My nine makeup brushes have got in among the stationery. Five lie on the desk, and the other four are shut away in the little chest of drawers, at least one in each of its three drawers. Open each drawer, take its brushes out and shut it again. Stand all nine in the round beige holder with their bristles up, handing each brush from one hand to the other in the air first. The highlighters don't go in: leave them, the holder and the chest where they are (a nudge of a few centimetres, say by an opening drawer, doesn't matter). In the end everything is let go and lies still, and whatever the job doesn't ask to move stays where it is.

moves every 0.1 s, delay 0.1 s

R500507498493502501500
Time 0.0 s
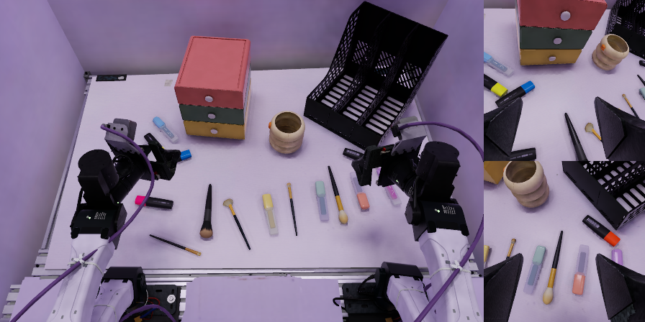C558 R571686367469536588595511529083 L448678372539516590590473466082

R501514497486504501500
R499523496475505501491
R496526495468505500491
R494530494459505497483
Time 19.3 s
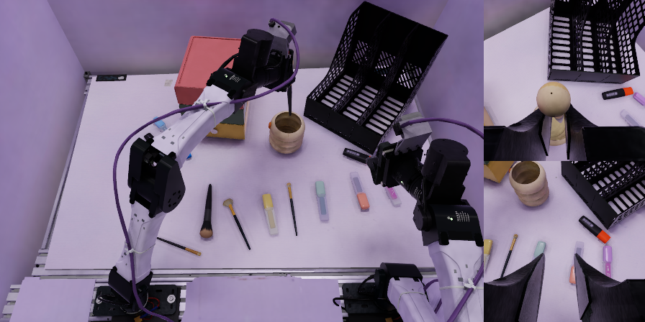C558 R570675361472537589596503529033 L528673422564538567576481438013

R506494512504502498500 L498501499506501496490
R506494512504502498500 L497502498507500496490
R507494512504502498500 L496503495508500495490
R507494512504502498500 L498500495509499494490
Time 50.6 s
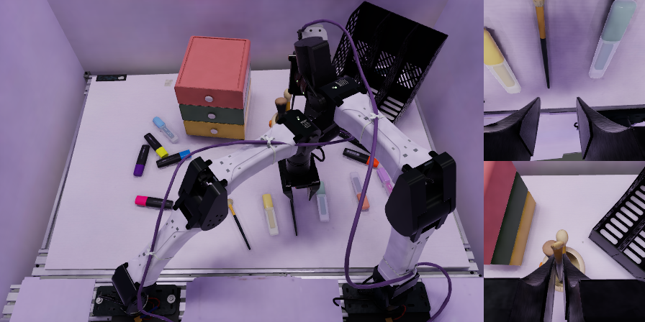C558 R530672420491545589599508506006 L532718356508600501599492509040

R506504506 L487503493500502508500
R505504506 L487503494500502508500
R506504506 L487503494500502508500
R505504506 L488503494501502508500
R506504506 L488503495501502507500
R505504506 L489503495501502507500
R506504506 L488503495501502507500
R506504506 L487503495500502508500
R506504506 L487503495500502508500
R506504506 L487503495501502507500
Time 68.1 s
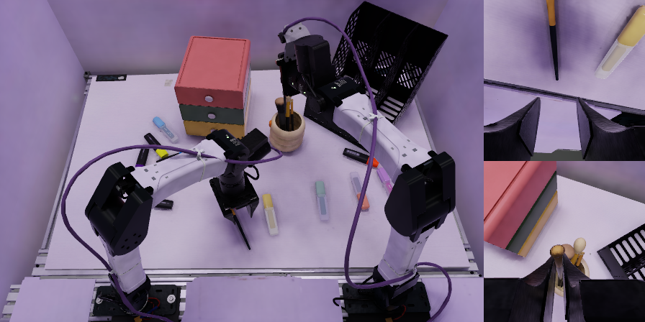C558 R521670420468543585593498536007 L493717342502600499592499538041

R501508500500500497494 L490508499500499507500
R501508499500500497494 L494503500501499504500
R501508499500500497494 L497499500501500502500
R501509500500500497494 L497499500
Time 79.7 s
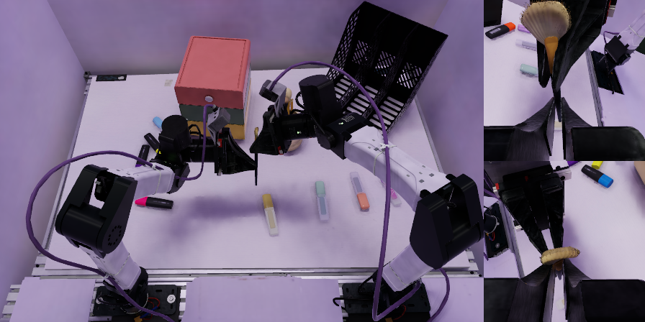C558 R500680372409539516533541585007 L504690366600501498499457410006

R499498505502501501494 L500501502
R499498505 L500501502499498500524
R499498505 L500501502499498500524
R499498505 L500501502499498500521
R499499504
R499499504
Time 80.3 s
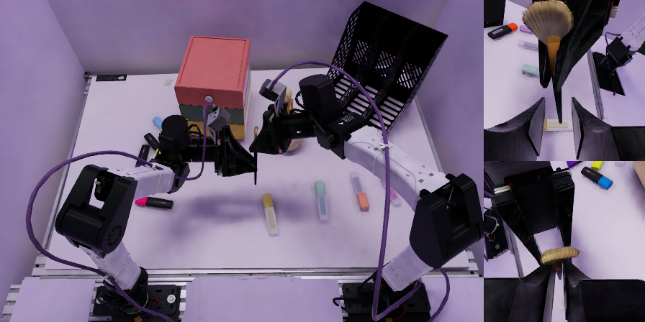C558 R499679373409538517533541585007 L504690367600501500500457410029

R500500503
hold
R507501507499504498494 L494502496
R514501512498508496494 L488503494499501501500
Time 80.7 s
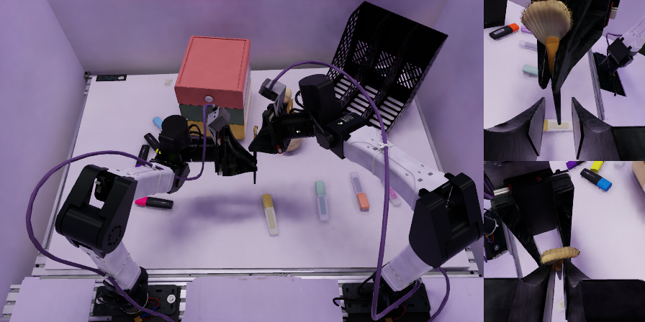C558 R499679373409537517533541585007 L504690367600501500501458409029

R526497527497515495494 L478506502497493502500
R536494540497521493494 L469509512495484504500
R550490556498531489494 L460510525494471507500
R558488565499538486494 L455512535494461510500
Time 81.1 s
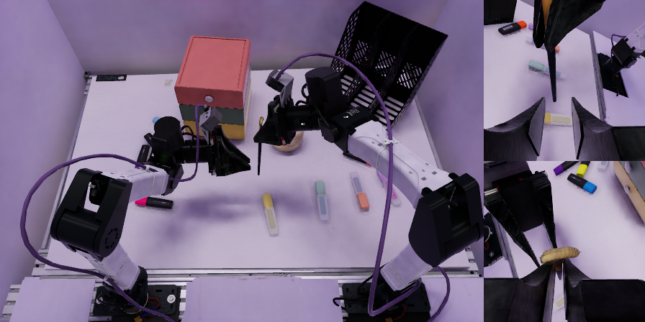C558 R504676380412539527543539581007 L498690369600503509509456411029

R562487565500546483494 L453511546495450515508
R565487564502552480494 L452510554496443520508
R562487557504557480494 L450510557496441526511
R561485553507560479494 L447511557496440531506
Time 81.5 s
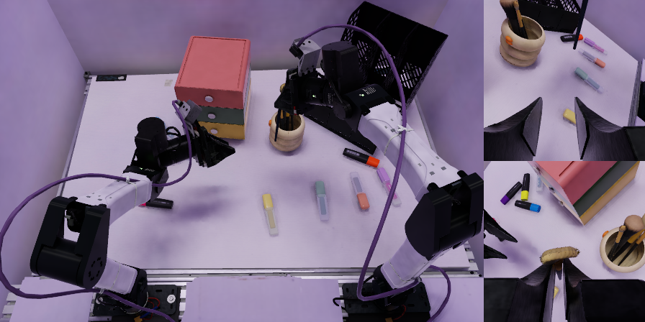C558 R518667400434545560575529560007 L486689382585513552552458426037

R551487548510555484494 L450506557497445535509
R540488543512549487494 L452501555498448537505
R531505536509537491494 L459498553499456534506
R525516533507528493494 L467501550498463531500
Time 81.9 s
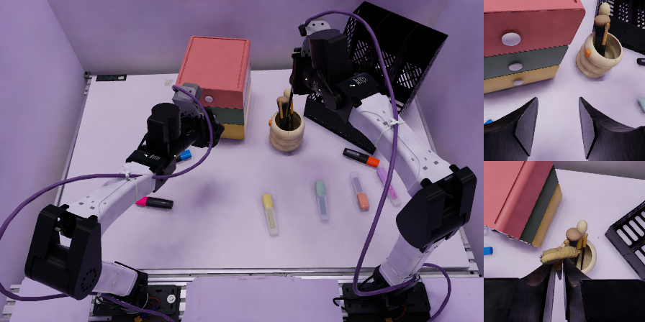C558 R527663413474545586597513522007 L477687398544531584590478461046

R518523525505518495494 L478504544498474524500
R512526518503511497494 L487500540499482517500
R509526510501506497494 L495497533500491509500
R508523506499504497494 L501495527500497504500
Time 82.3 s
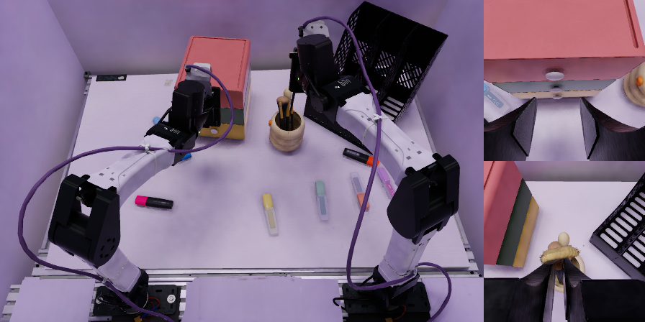C558 R530670420489543590599508508007 L472688413514539591599498485048

R508514504500504498494 L502495519
R509508503500504498494 L502495514
R508505502500503498494 L501496508
R507504501500503498494 L500497506
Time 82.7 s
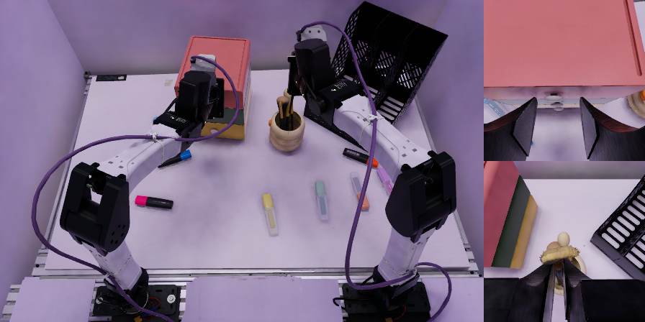C558 R530672421489543590599508508007 L474687418512539591599500487048

R507504501500503498494 L499498504
R507504501500503498494 L499497504
R507505501500503498494 L499496503
R507504501500503498494 L499495502502501500500
R507505501500503498494 L499495502
R507505501500503498494 L499495503
R507505501499503498494 L499495503
R507505500499503498494 L499495503
R507505500499503498494 L500495503
R507505500499503498494 L499495503
R507505500499503498494 L500495502
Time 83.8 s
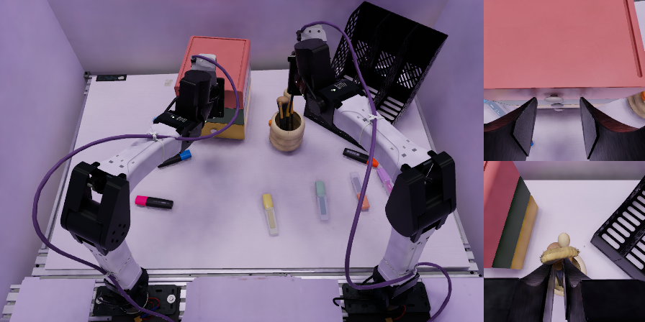C558 R530672421489543590599508508007 L473687418512540591599500487048

R507505500499503498494 L499495502
R506505500499502498494 L500495502
R505505500 L500495502
R504505499 L500495502
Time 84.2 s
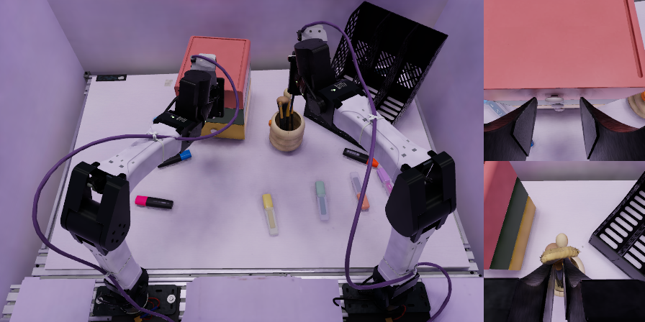C558 R530672422491542590599508506007 L473687418512539591599501487048

R503505499 L500495502
R503505499 L500495502
R503505499 L499496502
R502505499 L499496502
R502505499 L499497501
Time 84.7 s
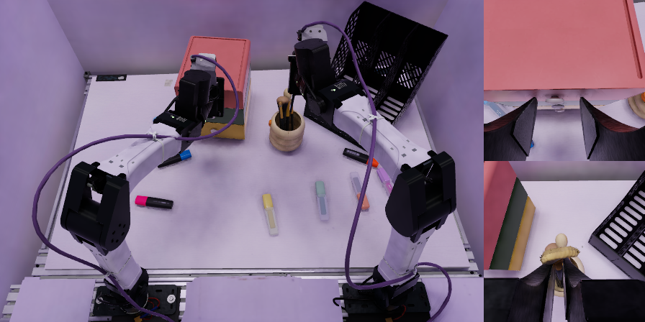C558 R530672422491542590600508506007 L473687418512539591599501486048

R502505499 L499497501
R502505499 L499497501
R502505499 L499497501
R502505499 L499497501
R502505499 L499497501
R502504499 L499497501
R501503499 L500497501
R501502499 L500497501
L500497501
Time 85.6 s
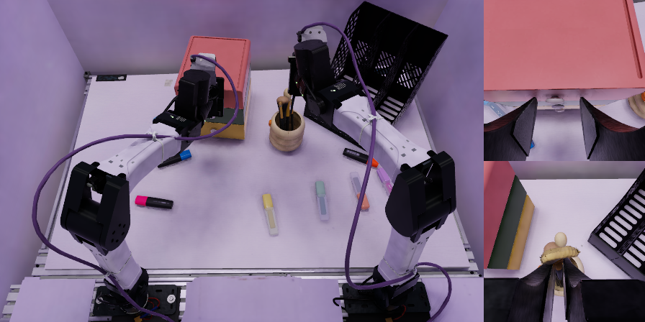C558 R530673421491543590600507506007 L473687418513539591599501486048

L500497501
L500497501
L500497501
L500497501
R500502501502500501494 L500497501501500500460
R500503502503501501494 L500497501501500500460
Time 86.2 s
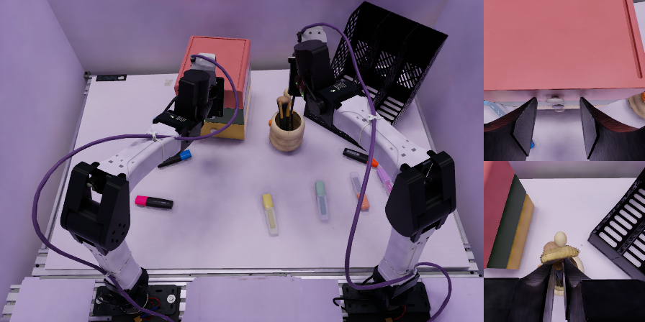C558 R531674421492543590600507506007 L473686418512539591599501486043

R500511503504501502494 L501498500500500500463
R499512505507500503494 L502498499500500499481
R500516503508500504494 L502498500500500499480
R500516501508500504494 L502498500500500499480
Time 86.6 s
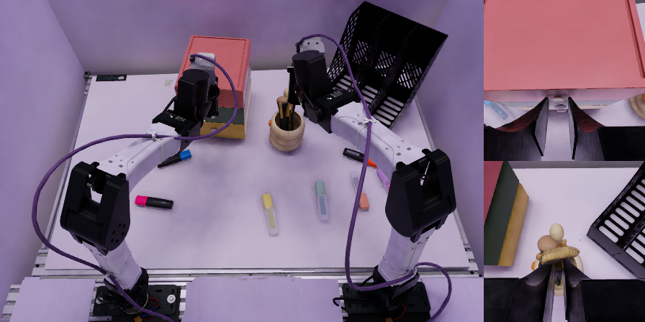C558 R531683421493546589600506505007 L473686419512539591599501486021

R501510499509500505494 L499495495501499499490
R501504499510500505494 L496493490503498498490
R501502499510500505494 L494493477503497498490
R500501499509500504494 L493493464503497497490
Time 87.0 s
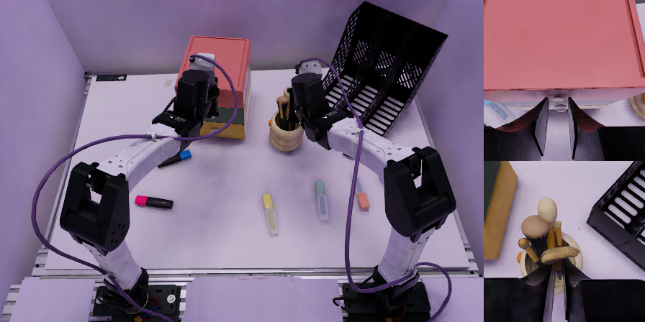C558 R533698418493548588600505505007 L472686418513538592599501486021

R498497500509500504494 L491496451500496498490
R498498500507500503494 L488500445499495499490
R498496501505501503494 L487502442498494500490
R498495502504500502494 L486504440497494500490
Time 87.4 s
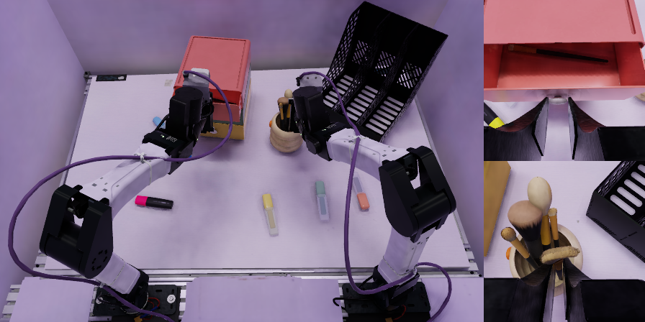C558 R534705416494547588600505505007 L470686404514537592599501485021

R497491503504500502494 L486504441497494500490
R497491503504500502494 L486505442497494501490
R497491503504500502520 L488505449498494501490
R496490503504500502520 L490504455498495500490
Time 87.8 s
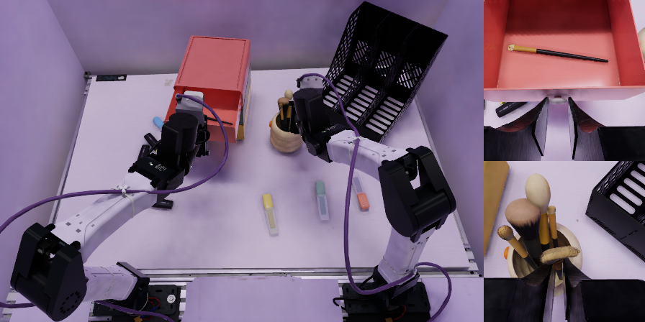C558 R534705416494546588600505504008 L468686387513538592599501485021

R496490503504500502518 L492503469499496500490
R496490503503499502500 L495502480499497500490
R498487498503500502500 L496503489499497500490
R499484493 L497503494499497500490
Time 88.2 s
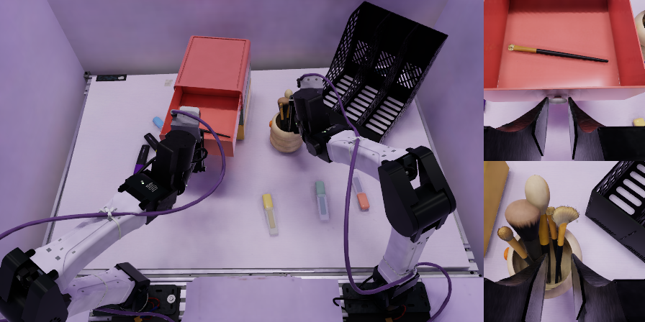C558 R534705416494546589600505504026 L466686378513538592599501486021

R501481485501500501500 L499502496500497500524
R502477479 L500501497500498500524
R502466469501501501500 L500500497500498500523
R502459462 L500504496
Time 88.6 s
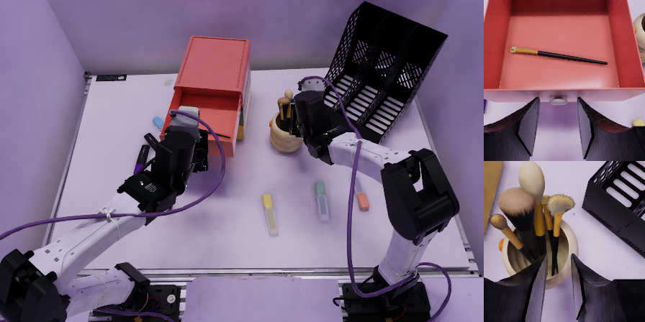C558 R536705413495548588600503504026 L466685378513536592599500486043

R504455455501501501500 L498506493497498502500
R507454450 L496506489496497502500
R509457453 L497501485496497502500
R509461456501500501500 L497498482496498502500
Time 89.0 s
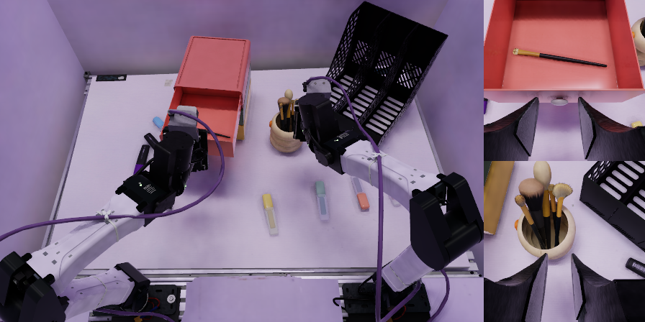C558 R536693401495546588600504504026 L466683378512535593599499487044

R507468467501500502500 L499498483496499502500
R505474476502500502500 L500496486497499501500
R503483485 L500498490497499501500
R501489491 L500502492496499501500
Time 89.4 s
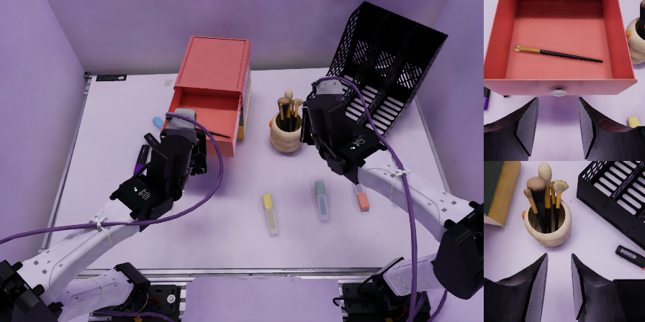C558 R538684392494544589600504505026 L466681374513534593599499486044

R499492495 L500506494495499502500
R497491498502499503500 L501507495495500503500
R496490499502499503500 L502507495495500503500
R496490498502499503500 L502506495495500503500
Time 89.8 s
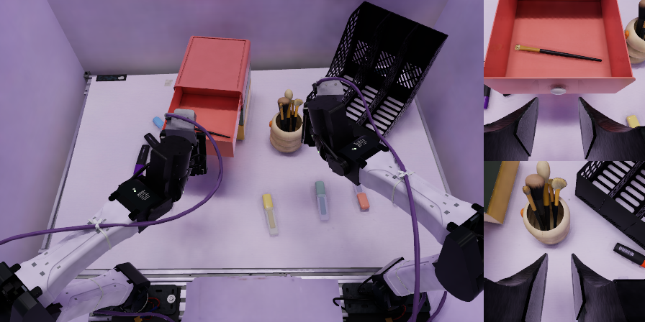C558 R539684392494545589600504504026 L466680374513534593599499486044

R496490498502499503500 L502506495496500502500
R496490498502499503500 L502506496496500502500
R496490498502499503500 L502507496496500502500
R496490498502499503500 L502507496496500502500
R496490499502499503500 L502507496496500502500
R497491499502499503500 L502506496496500502500
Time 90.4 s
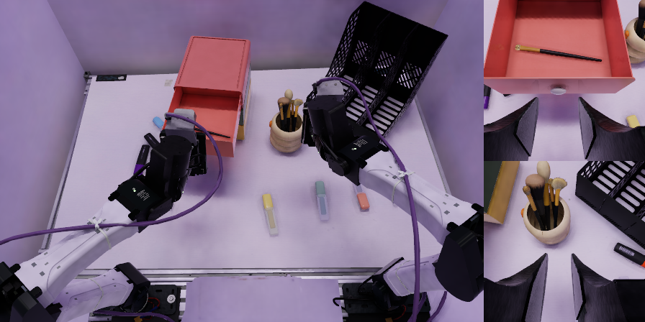C558 R539684392494545589600504504026 L466680374513534593599499486044

R497491499502499503500 L502507496496500502500
R498492499 L502506496496500502500
R498493499 L501506496496499502500
R498493500 L501505496496499502500
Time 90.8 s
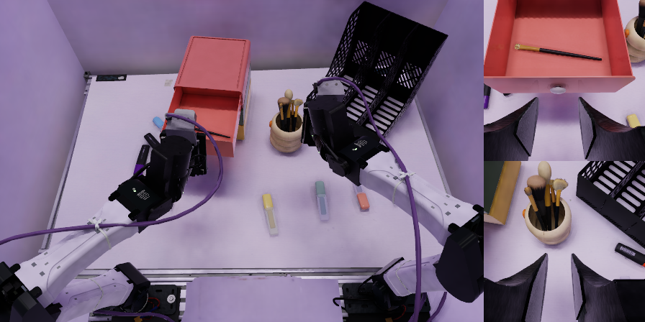C558 R538683391494545589600505504026 L466681374513535593599499486044

R498494500 L501505497496499502500
R498494500 L501505497497499502500
R498494500 L501505498497499502500
R498494500 L501506498497499502500
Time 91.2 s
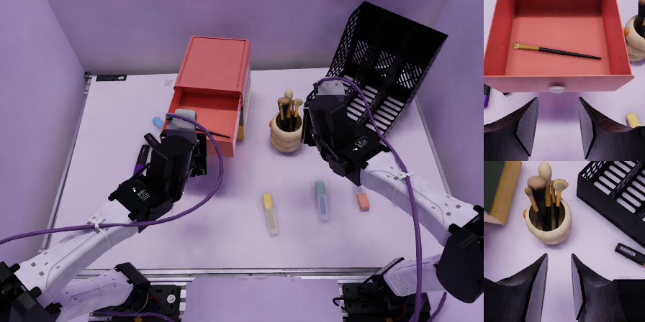C558 R538683391494544589600505504026 L466681373513535593599499486044

R498494500 L500506498497499502500
R498494500 L500505498497499502500
R498494500 L500505498497499502500
R498495500 L500506498497499502500
R499496501 L500505498497499502500
R499497501 L500505498497499502500
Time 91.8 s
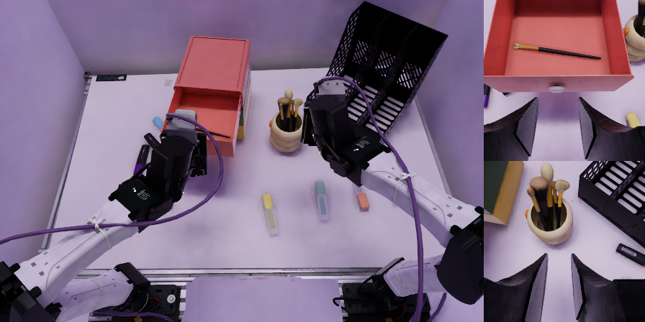C558 R538682391493544590600506505026 L466681373513535593599499486044

R499497501 L500506498497499502500
R499497501 L500505498497499502500
R499497501 L500505498497499502500
R499497501 L500505498497499502500
R499497501 L500506498497499502500
R499497501 L500506498497499502500
R499497501 L500505498497499502500
R499497501 L500504498
R499497501 L501503498
